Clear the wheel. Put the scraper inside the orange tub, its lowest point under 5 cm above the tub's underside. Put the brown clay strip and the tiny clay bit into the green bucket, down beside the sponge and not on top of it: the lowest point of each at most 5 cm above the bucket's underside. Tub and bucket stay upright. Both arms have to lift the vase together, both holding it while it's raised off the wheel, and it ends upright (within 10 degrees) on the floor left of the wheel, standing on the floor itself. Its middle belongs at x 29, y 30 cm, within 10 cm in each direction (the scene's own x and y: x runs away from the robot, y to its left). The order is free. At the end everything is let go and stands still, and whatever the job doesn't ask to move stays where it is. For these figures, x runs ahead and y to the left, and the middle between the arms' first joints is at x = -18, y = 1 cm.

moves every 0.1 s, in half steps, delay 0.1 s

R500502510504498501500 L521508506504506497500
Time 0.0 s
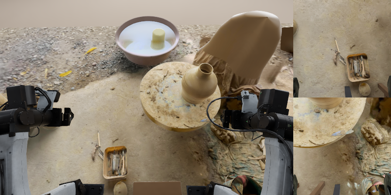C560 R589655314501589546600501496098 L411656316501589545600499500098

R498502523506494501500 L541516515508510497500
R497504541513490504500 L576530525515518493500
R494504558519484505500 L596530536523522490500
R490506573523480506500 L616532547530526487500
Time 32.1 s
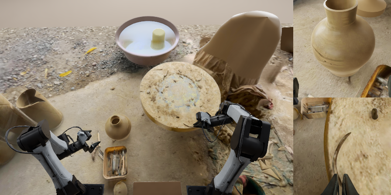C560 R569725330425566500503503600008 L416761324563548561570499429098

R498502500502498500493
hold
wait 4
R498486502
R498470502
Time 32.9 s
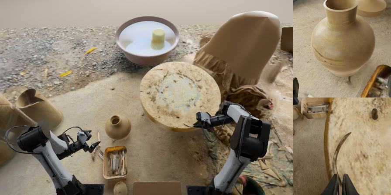C560 R569725330425566500503503600008 L416761324563548561570499429098

R502436500500502498493
R504404499498504498493
R522386486488524500493
R540382475478544500493
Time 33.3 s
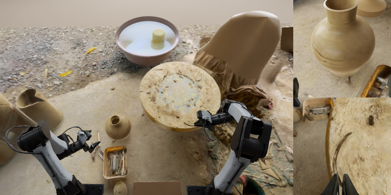C560 R570717331425566500504503600008 L416761324563548561570499429098

R558414459464562502493
R569448453454574506493
R566476450449578509493
R563486452448578507493
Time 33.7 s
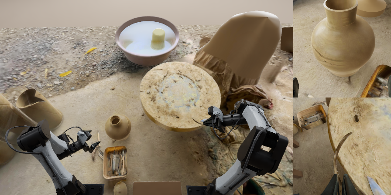C560 R581708326426566514536521591008 L416761324563548561570499429098

R564484458452580504493
R568482462456580502493
R573486465455580500493
R575490465455580500493
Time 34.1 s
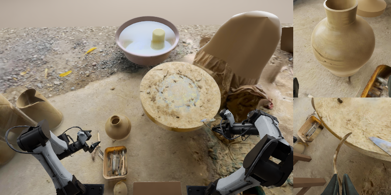C560 R593706318433569527568544558008 L416761324563548561570499429098

R575492463453580500493
R576492460453580500493
R576492460453580500493
R576492460453580500493
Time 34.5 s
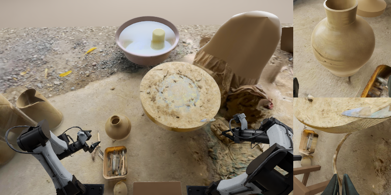C560 R603706313442574533581554521008 L416761324563548561570499429098

R576494458453580500493
R578492458453580498493
R580492458455580498493
R580488458457582495493
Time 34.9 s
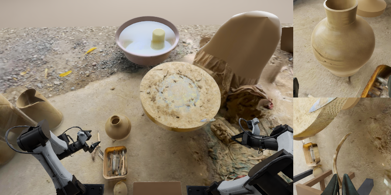C560 R614707306452581534579557475008 L416761324563548561570499429098

R578490456459584495493
R575490452459584495493
R571496451462586494493
R568500449464586494493
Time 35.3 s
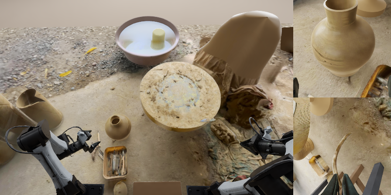C560 R624708298464588531555547431008 L416761324563548561570499429098

R564506446468588493493
R554514440469590495493
R547524435471592497493
R545528433473592495493
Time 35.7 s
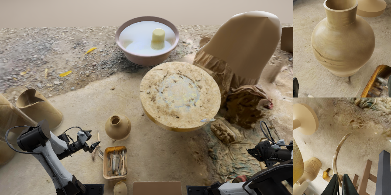C560 R630711290473592529524536410008 L416761324563548561570499429098

R543530434476592492493
R541530434478592492493
R543532434478594490493
R545532433478594490493
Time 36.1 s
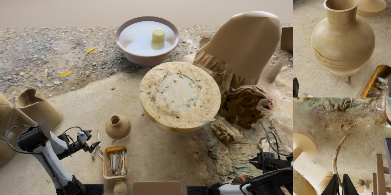C560 R632718279481595526481523404007 L416761324563548561570499429098

R545534431478594490493
R547532431478594488493
R546532429478594488493
R546532427476594488493
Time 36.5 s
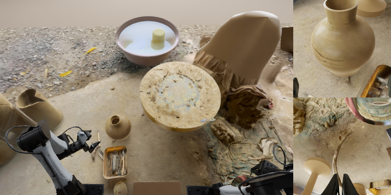C560 R635725268490597521437510423007 L416761324563548561570499429098

R544536429478584488493
R541542430480574487493
R534548439484554489493
R529552448486538490493
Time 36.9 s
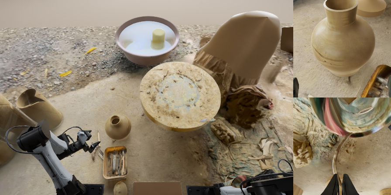C560 R637731260496599516416505446007 L416761324563548561570499429098

R526542461490522490493
R525530471492514487493
R523516480492508487493
R522508484492506487493
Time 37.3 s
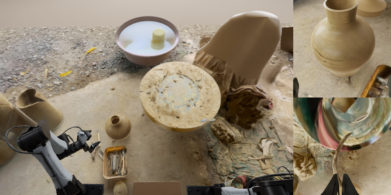C560 R639736256497599514412505453007 L416761324563548561570499429098

R518504485492506489493
R512504486494504491493
R510502486495504493493
R510502486493504493493
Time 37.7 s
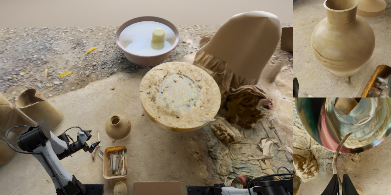C560 R639737256499599514412505453007 L416761324563548561570499429098

R510502488495504493493
R510500488495504493493
R510502488495504493493
R510502488493504493493
R510502488495504493493
R510502488495504493493
R510500488495504493493
R510500488495504493493
R510502488493504493493
R510502488495504493493
R510502488495504493493
R510500488495504493493
R510502488493504493493
R510502488493504493493
R510500488495504493493
R510502488495504493493
R510502488495504493493
R510502488495504493493
R510500488495504493493
R506520489497496496493
R501538492502488500493
R493572493509474505493
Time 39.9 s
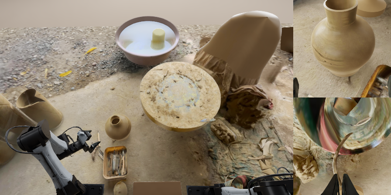C560 R639739255498599514412504452007 L416761324563548561570499429098

R489592498515464505493
R490606502519456505493
R495608507523452502493
R505614507519462495493
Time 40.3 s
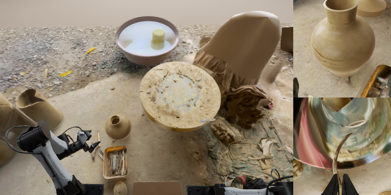C560 R632758254482596520423499437007 L416761324563548561570499429098

R515616505514474489493
R529608503509484484493
R535600502505490481493
R539586501502494479493
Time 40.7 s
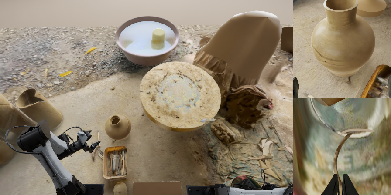C560 R630776255479595523428501431007 L416761324563548561570499429098

R535576500503498481493
R531562501502498486493
R528554499502498487493
R524542500502500487493
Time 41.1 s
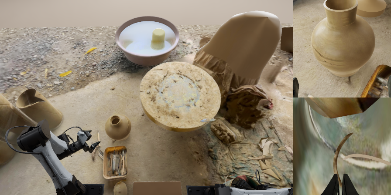C560 R632787255482596523429503430007 L416761324563548561570499429098

R520536500500500490493
R514526500501500492493
R514520500501500494493
R514510500
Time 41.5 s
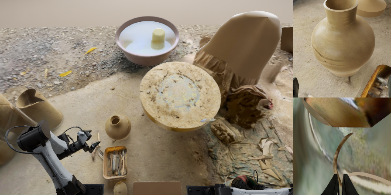C560 R632791255484596523429505430007 L416761324563548561570499429098

R512506500
R508502501
R506502499
R506502499
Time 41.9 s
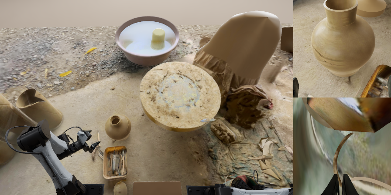C560 R633791254485596523429506430007 L416761324563548561570499429098

R504502499
R504502499
R504502499
R504502499
R504502499
R504502499
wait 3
